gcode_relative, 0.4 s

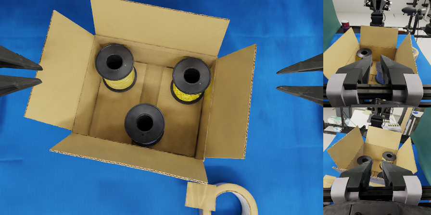R -2 -178 277, -1 99 -15, 99 4 16, 14. L 0 189 279, 0 -99 -13, -100 0 2, 14. Camera -134 10 681, 21 -2 -98, 1 -100 2

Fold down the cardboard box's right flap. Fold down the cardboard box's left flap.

T1 G91 G1 X-5.9 Y0.0 Z-8.4 A-9.7 B2.0 C0.2 S0.0
T2 G91 G1 X12.0 Y14.1 Z-9.2 A8.8 B-0.6 C2.3 S0.0
